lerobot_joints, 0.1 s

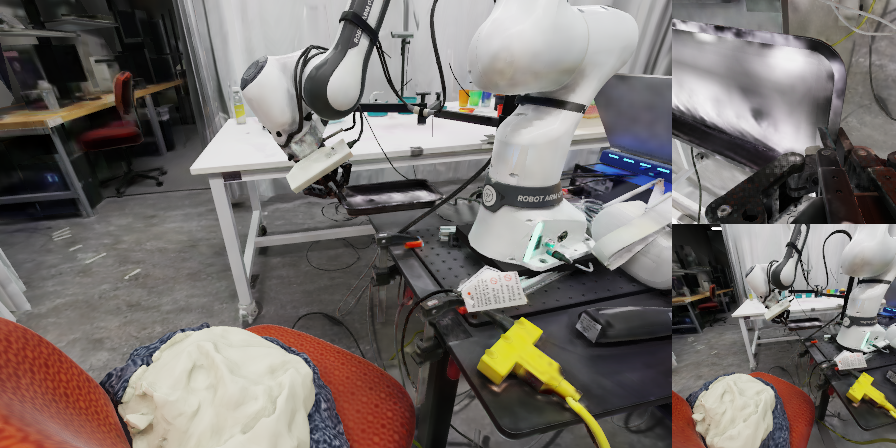R joints -83 20 53 -143 -52 122 102, 245 278 82, 23 -47 -85, 4 88 -47, 8. Camera -476 411 408, 87 -14 -48, -19 -98 -5
{"j1.pos": -82.9, "j2.pos": 20.4, "j3.pos": 52.9, "j4.pos": -143.2, "j5.pos": -51.9, "j6.pos": 121.6, "j7.pos": 102.0, "grip.pos": 9}

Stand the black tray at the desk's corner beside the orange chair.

{"j1.pos": -81.7, "j2.pos": 23.6, "j3.pos": 49.3, "j4.pos": -145.4, "j5.pos": -60.2, "j6.pos": 124.5, "j7.pos": 105.7, "grip.pos": 0}
